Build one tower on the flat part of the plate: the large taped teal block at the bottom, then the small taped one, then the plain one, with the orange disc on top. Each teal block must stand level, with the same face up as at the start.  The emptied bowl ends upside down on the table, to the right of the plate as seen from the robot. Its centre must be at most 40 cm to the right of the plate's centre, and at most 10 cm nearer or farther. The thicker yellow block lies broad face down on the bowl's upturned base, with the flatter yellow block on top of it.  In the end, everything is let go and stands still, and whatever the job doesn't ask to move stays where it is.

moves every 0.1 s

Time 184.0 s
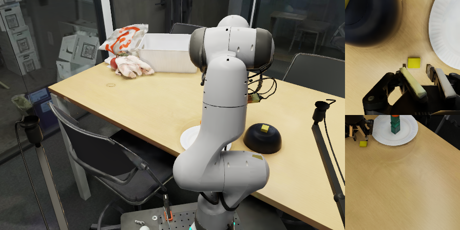C535 R570706522500600499401500484048e540576426

R500515500
R501515502
R501515502
R502513503
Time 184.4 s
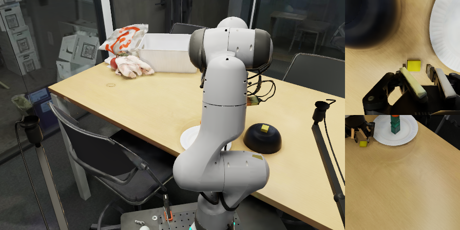C535 R570710522500600498401500485048e540577428

R502512502
R502511502
R502511502
R502511502
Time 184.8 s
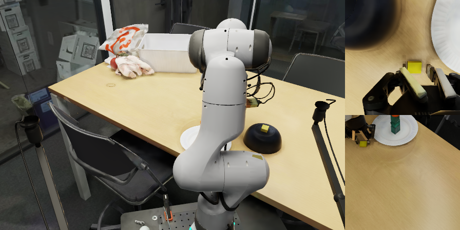C535 R570712522500600498401500485048e540578430

R502509502
R502507502
R503505502
R503503502
